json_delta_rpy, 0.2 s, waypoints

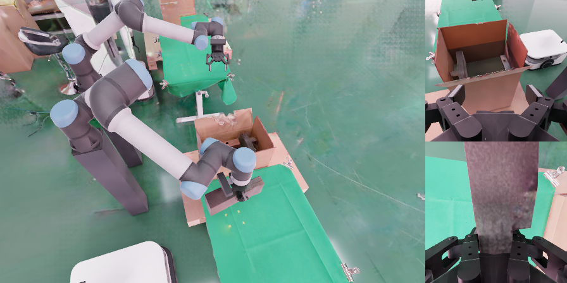R 636 -753 319, 0 0 -100, -9 100 0, 34. L 796 1 403, -20 -74 -65, -97 26 0, 85. Camera 430 -1066 1187, 18 57 -80, 96 -30 0

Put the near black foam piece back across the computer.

{"right": {"position": {"x": 20.7, "y": 64.2, "z": 3.2}, "rotation": {"roll": 0.0, "pitch": 0.0, "yaw": 12.8}, "grip": 0.00}, "left": {"position": {"x": 0.1, "y": 0.0, "z": 0.3}}}
